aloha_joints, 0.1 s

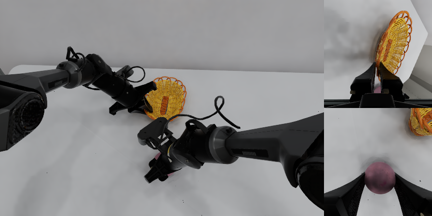R joints 48 115 -62 -18 18 19, 298 2 32, 25 24 -94, 70 -71 0, 57. L joints -13 134 -97 -46 49 2, 464 65 42, 12 -57 -81, 17 -80 58, 8. Camera 16 -6 636, 61 4 -79, 6 -100 0
[-0.233, 2.342, -1.700, -0.803, 0.856, 0.041, 0.08, 0.832, 2.008, -1.080, -0.320, 0.316, 0.329, 0.57]

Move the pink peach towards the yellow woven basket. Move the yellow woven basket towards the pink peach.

[-0.238, 2.351, -1.698, -0.809, 0.849, 0.045, 0.00, 0.836, 2.015, -1.073, -0.326, 0.306, 0.332, 0.45]
